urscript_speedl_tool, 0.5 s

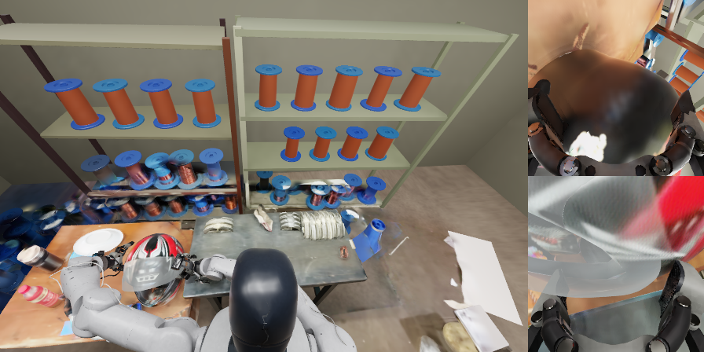R -409 1086 390, -88 44 16, 15 -5 99, 104. L -685 1086 450, 30 75 60, 10 -65 76, 118. Camera 1123, 2 71 70, 100 -3 0

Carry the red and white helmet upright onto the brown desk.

speedl(in_tool([-0.026, 0.000, 0.012, -0.01, -0.01, -0.01]), a=5) # right
rq_move(43) # right
speedl(in_tool([0.006, -0.016, 0.021, -0.01, 0.00, 0.02]), a=5) # left
rq_move(11) # left
